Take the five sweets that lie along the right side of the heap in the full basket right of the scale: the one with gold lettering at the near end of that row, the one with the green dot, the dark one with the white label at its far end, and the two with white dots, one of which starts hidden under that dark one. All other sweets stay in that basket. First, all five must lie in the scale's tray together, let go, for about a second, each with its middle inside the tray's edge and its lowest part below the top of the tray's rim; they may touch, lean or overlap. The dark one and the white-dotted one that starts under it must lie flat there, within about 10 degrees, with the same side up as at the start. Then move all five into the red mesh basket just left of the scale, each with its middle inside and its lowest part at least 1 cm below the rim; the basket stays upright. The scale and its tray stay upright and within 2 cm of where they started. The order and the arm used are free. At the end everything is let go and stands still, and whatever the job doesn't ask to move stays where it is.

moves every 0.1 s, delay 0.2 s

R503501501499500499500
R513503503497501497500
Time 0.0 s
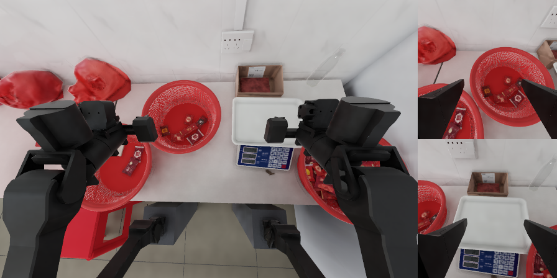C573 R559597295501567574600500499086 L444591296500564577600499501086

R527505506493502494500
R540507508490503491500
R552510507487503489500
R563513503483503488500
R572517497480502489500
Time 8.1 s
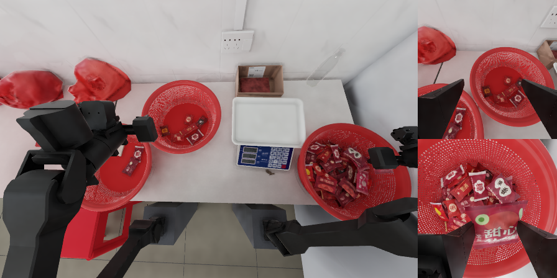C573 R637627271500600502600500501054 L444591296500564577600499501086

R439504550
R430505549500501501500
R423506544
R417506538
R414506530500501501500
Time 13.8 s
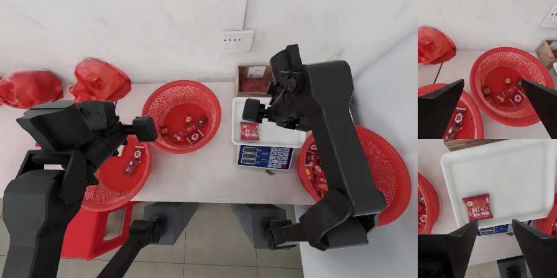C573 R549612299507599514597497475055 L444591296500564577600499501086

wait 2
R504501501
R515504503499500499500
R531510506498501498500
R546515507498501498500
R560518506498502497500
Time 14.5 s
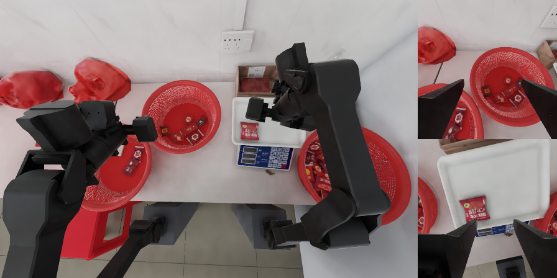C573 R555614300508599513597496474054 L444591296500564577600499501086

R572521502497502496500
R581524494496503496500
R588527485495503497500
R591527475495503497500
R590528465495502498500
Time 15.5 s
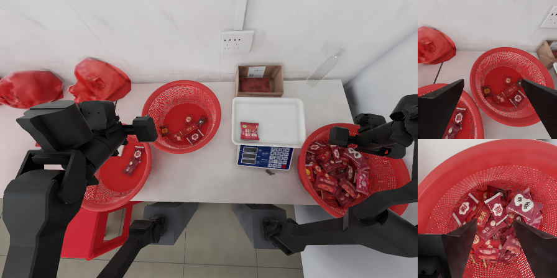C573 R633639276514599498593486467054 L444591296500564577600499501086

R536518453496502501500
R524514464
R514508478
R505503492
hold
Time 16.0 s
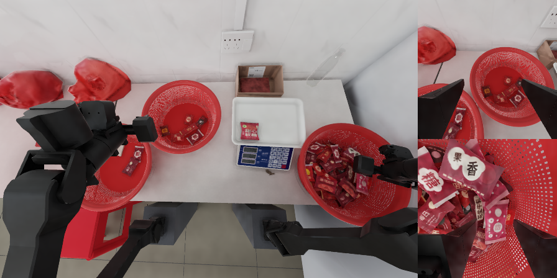C573 R649646255512599494593486466054 L444591296500564577600499501086

hold
hold
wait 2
R499504498
R498509497
R498513497
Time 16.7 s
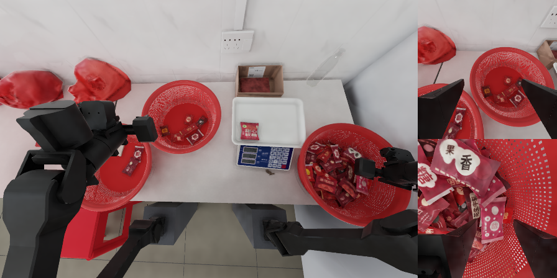C573 R649648255512599494593486466054 L444591296500564577600499501086

R499514497500499500500
R500513498
R501513499
R501511500
R501509500
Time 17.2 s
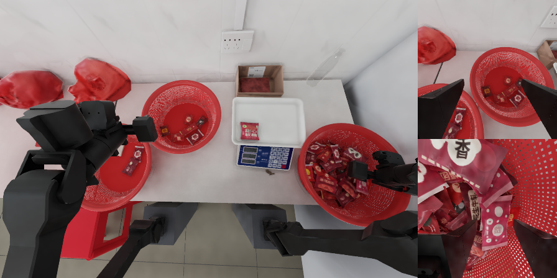C573 R649653253513599494593486467054 L444591296500564577600499501086

R501505500
R500503499
R501502499500500500473
R500502500500500501474
R500500501500500500488
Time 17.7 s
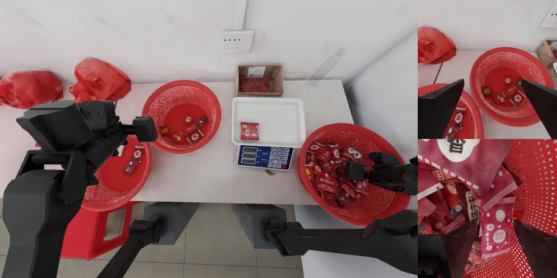C573 R649656253513599494593486467040 L444591296500564577600499501086

hold
hold
hold
R499498495500500500506
R496495490
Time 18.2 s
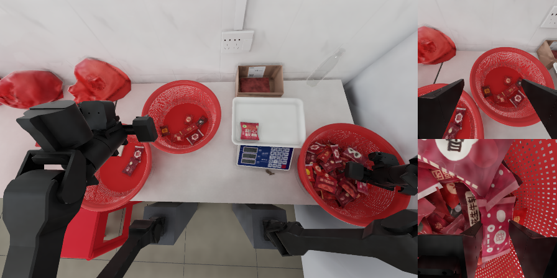C573 R649656253512599494593486467032 L444591296500564577600499501086

R496491490
R497489493
R496487497
R497486500
R497485503501499500500
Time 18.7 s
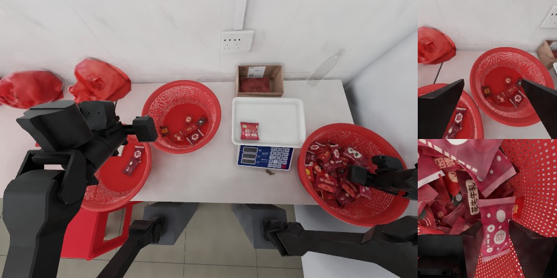C573 R647652250512599494593487466032 L444591296500564577600499501086

R497487504501498501500
R496487505501497501500
R495487506501497501500
R494487507502497501500
R495488506502497501500
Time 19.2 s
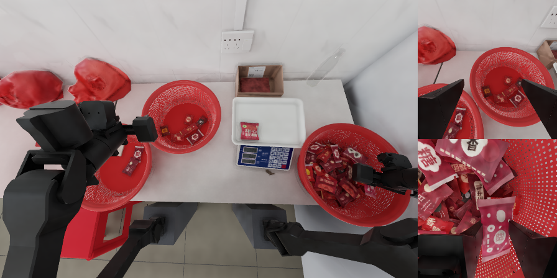C573 R645645252510599496595489470032 L444591296500564577600499501086

R495488507502497501500
R495487507501497501500
R495487507501497501500
R495487507502497501500
R495487507502497501500
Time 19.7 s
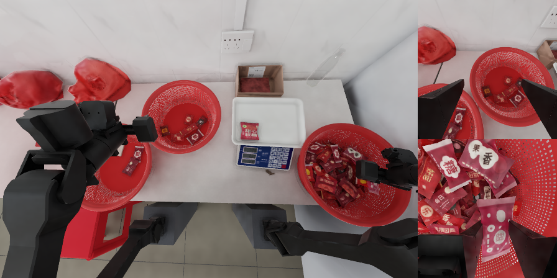C573 R643639255509600499596491474032 L444591296500564577600499501086

R495487506502497501500
R494488507501497501500
R495487507501497501500
R495487506502497501500
R495488506502497501500
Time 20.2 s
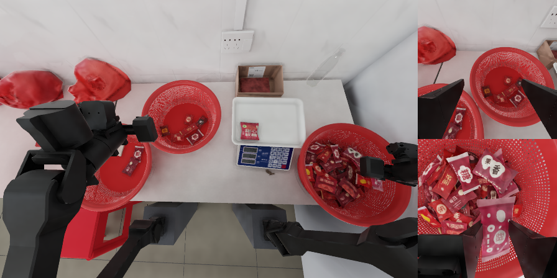C573 R640633258507600502597494478032 L444591296500564577600499501086

R495488506502497501500
R495487507501497501500
R497492504
R500497502
hold
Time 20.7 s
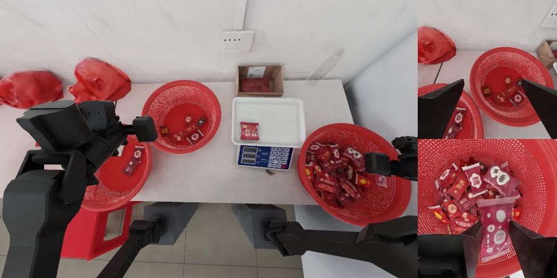C573 R638628261504600504598497483032 L444591296500564577600499501086

hold
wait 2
R499500504
R493501516
R485501533501499499500
R475502548502499500500
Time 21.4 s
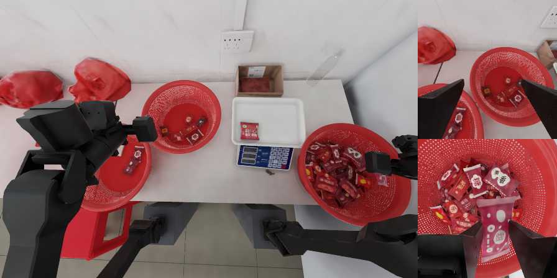C573 R637628264504600504599497483032 L444591296500564577600499501086

R465502560502499500500
R454504567502499500500
R441504570503498500500
R430505569503498501500
R421505565503499501500
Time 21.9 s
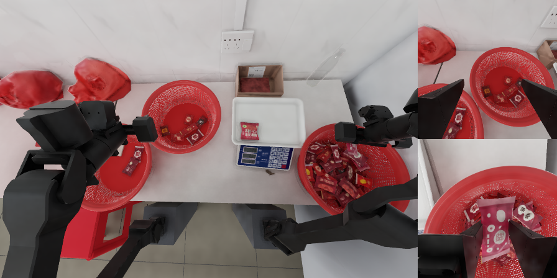C573 R617630293505600507599496486032 L444591296500564577600499501086

R413506557503499502500
R411506547503498502500
R413506536503498502500
R420505526502499502500
R431504518502500502500
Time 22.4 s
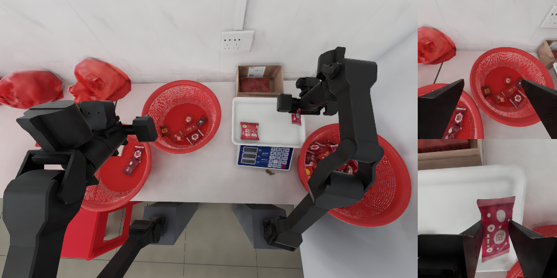C573 R574633320503599512599498489032 L444591296500564577600499501086

R448504511
R469503505501499501500
R489501502
hold
hold
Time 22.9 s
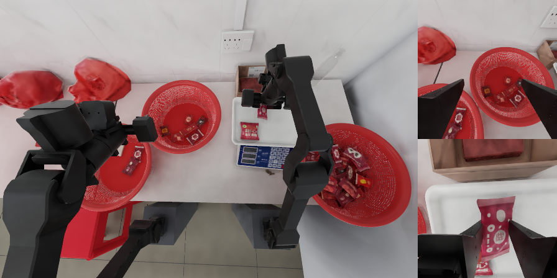C573 R552635325502599514599499490032 L444591296500564577600499501086

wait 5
R498503502500498501500
R496506504500496501500
R497509505499496501500
R497510504499497501500
R498510503
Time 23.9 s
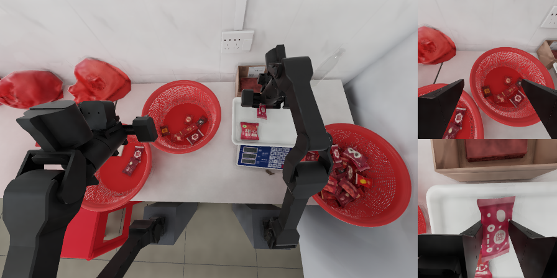C573 R551637326501599514600500494032 L444591296500564577600499501086

R499511502499500500500
R499510502
R500508501
R501506500
R501504500
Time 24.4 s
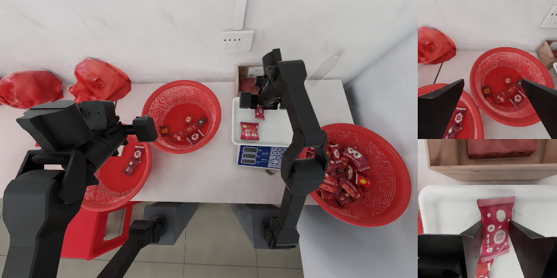C573 R550641327500599513600501495032 L444591296500564577600499501086

R500502500500500500523
R500502500500500500523
R500500500500500500514
hold
R500495499
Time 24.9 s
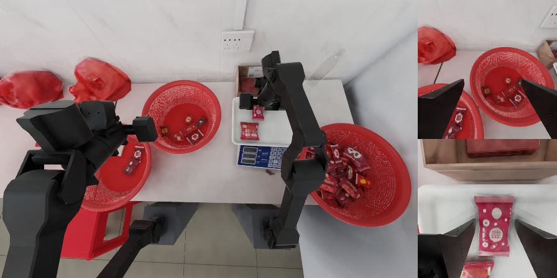C573 R550642327500599513600501495054 L444591296500564577600499501086

R500490499
R500487498
R501486498502500500500
R503487497502497499500
R504487496502495498500
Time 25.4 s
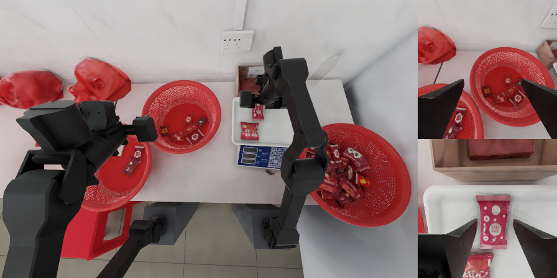C573 R550637326500599514600501495054 L444591296500564577600499501086

R505488496501494498500
R505488496501494498500
R506487496502494498500
R505487496502494498500
R506487496502494498500
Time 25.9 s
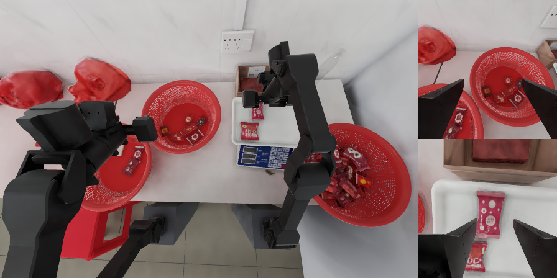C573 R552631325500599517600499505054 L444591296500564577600499501086

R506488496502494498500
R506488496502494498500
R505488496503494498500
R505488496503494498500
R505488496502494498500
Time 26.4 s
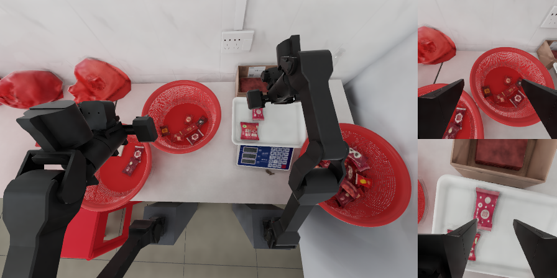C573 R555625323501598521599496516054 L444591296500564577600499501086

R505488496502494498500
R506488496502494498500
R505488496502494498500
R505488496502494498500
R505487496503494499500
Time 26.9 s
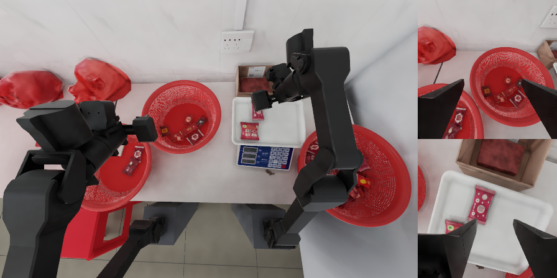C573 R558618321501597525596492527054 L444591296500564577600499501086

R505487496503494499500
R506487496503494498500
R506488496502494498500
R505487496502494498500
R505487496502494498500
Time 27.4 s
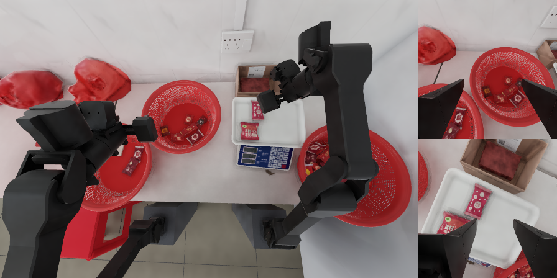C573 R561612320501596529593488536054 L444591296500564577600499501086

R502492497502496499500
R501497499
hold
hold
hold
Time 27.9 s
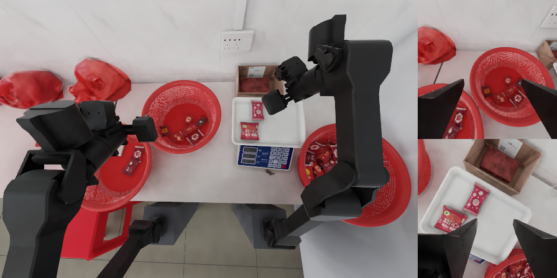C573 R562609319500595532590486541054 L444591296500564577600499501086

R503501500
R513505500498499498500
R528510500497498496500
R543513499496497495500
R554518496495496495500
R563520492494495494500
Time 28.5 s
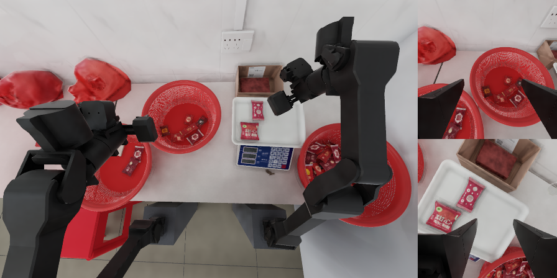C573 R574613318503596528588484544054 L444591296500564577600499501086

R570523486493495494500
R574525480492494495500
R577526473491493496500
R576527466491493497500
R573527460491493498500
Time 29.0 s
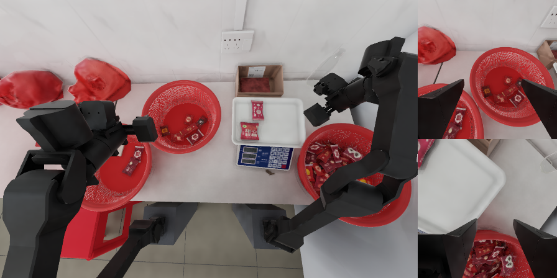C573 R607624310507598517583485554054 L444591296500564577600499501086

R568527456491493499500
R561524455493493500500
R552522455494493501500
R543519458495495501500
R533517464495496501500
